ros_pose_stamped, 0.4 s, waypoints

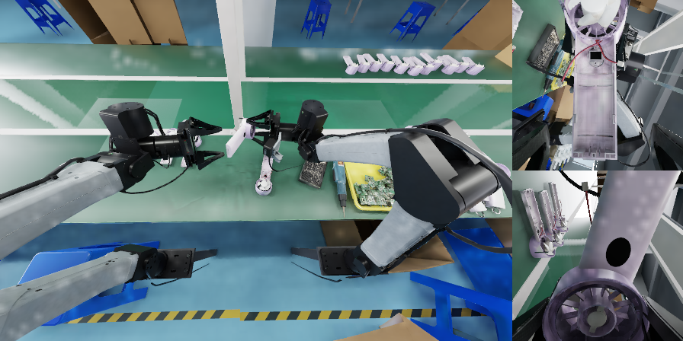R 388 17 186, 14 99 -4, 3 4 100, 64. L 299 108 228, 23 -96 -16, 36 -7 93, 76. Camera 51 12 545, 46 -2 -89, -1 -100 2
right_pose: {position: {x: 0.3879, y: 0.0172, z: 0.1863}, orientation: {x: 0.059, y: 0.719, z: 0.691, w: 0.039}}
right_gripper: {position: 0.0643}
left_pose: {position: {x: 0.2995, y: 0.1076, z: 0.2283}, orientation: {x: 0.731, y: 0.218, z: -0.033, w: 0.646}}
left_gripper: {position: 0.0758}

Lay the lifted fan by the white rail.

right_pose: {position: {x: 0.3878, y: 0.0173, z: 0.1861}, orientation: {x: 0.061, y: 0.720, z: 0.690, w: 0.038}}
right_gripper: {position: 0.0598}
left_pose: {position: {x: 0.3089, y: 0.0830, z: 0.2168}, orientation: {x: 0.708, y: 0.215, z: -0.045, w: 0.671}}
left_gripper: {position: 0.0763}
